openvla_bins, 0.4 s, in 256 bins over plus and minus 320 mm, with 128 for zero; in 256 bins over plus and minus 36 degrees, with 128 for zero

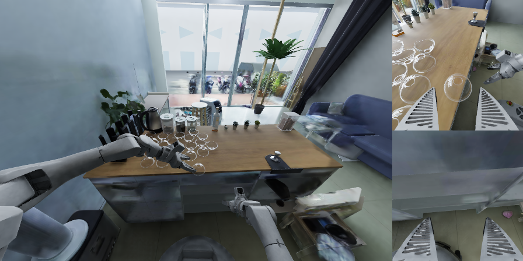R 251 503 788, 1 45 89, 100 3 -3, 119. L -31 217 721, 64 45 63, 39 52 -76, 96. Base. Camera 657, 1 -84 -55

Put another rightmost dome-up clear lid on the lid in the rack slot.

128 128 128 128 128 128 253 146 144 147 127 117 118 206 128 128 128
